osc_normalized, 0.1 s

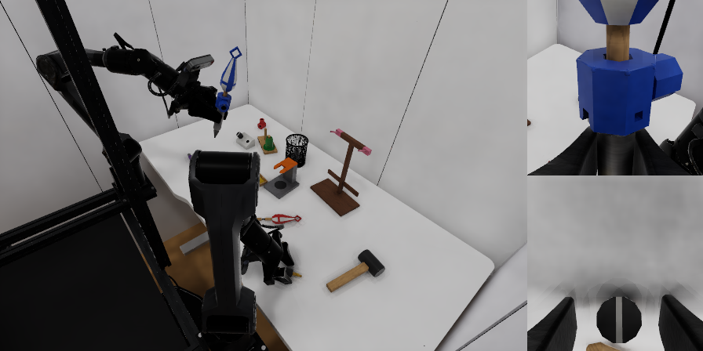R 201 -249 17, 36 -42 -83, 74 67 -1, 47. L 184 -3 376, 36 -87 -35, -89 -42 15, 18. Camera -83 -512 696, 46 59 -67, 79 -61 0

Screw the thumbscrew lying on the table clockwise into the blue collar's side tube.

[0.000, 0.000, 0.000, 0.000, 0.000, 0.000, 0.92, 0.000, 0.000, 0.000, 0.000, 0.000, 0.000, 1.00]
